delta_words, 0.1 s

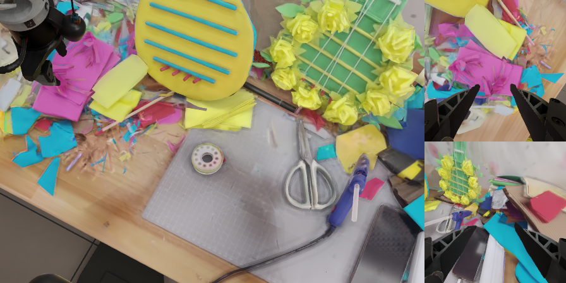R 361 648 90, 16 60 78, 98 -2 -19, 82. L -272 731 417, 0 100 0, -7 0 -100, 65. Camera 811, 0 94 35, 100 0 0

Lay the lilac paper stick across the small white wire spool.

L right 4 down 1 near 1 tipaway 1 ccw 2 tipright 1 open 1
